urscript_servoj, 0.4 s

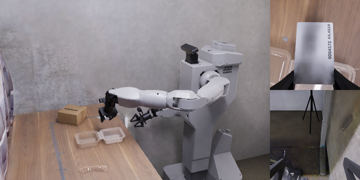R joints 31 -4 -4 126 -5 -26 1, 448 -254 -146, 94 0 -35, 0 -100 0, 89. L joints 95 37 -94 -66 35 35 70, 765 139 118, 10 -42 -90, -98 -19 -2, 53. Torso joints -450. Base. Camera 1131 1745 915, -31 -89 -34, -94 33 0
servoj([0.5332, -0.0685, -0.0635, 2.1993, -0.0857, -0.4599, 0.0127]) # right
rq_move(2) # right
servoj([1.6556, 0.6464, -1.6348, -1.1505, 0.6067, 0.6122, 1.2207]) # left
rq_move(104) # left
set_torso([-0.450])
set_base([0.000, 0.000, 0.0000])

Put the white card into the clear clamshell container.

rq_move(3) # right
servoj([1.6402, 0.7028, -1.6392, -1.1734, 0.4974, 0.5134, 1.3246]) # left
rq_move(120) # left
